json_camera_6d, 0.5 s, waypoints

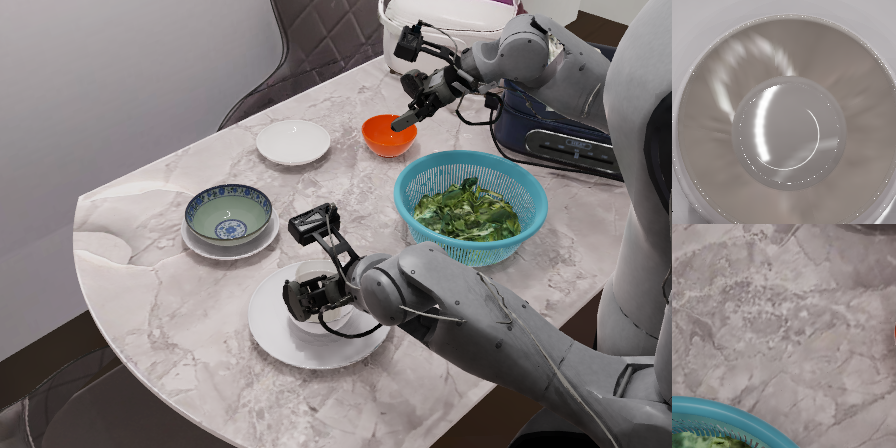R 107 -202 1264, -79 32 52, 22 -64 73, 121. L -23 92 1087, -46 8 89, 81 -38 45, 107. Camera 875, 0 -75 -66
{"right": {"position": [0.107, -0.202, 1.264], "rotation": [-0.574, -0.694, -0.434, 0.223, -0.643, 0.733], "gripper": 0.121}, "left": {"position": [-0.023, 0.092, 1.087], "rotation": [-0.375, -0.920, -0.114, 0.806, -0.384, 0.449], "gripper": 0.107}}

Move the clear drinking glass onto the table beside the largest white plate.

{"right": {"position": [0.107, -0.202, 1.264], "rotation": [-0.574, -0.694, -0.434, 0.223, -0.643, 0.733], "gripper": 0.121}, "left": {"position": [-0.023, 0.092, 1.089], "rotation": [-0.374, -0.921, -0.113, 0.807, -0.383, 0.449], "gripper": 0.058}}
